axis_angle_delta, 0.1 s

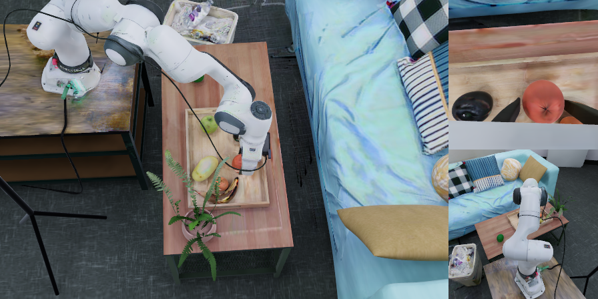R 608 -346 39, -13 -7 -99, -3 -100 7, 80. Camera 529 -1137 1685, 1 46 -89, 100 -1 0

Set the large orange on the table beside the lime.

position: 0.1 0.0 -0.1; rotation: -0.52 -0.84 -0.14 0.7; gripper: 8.0
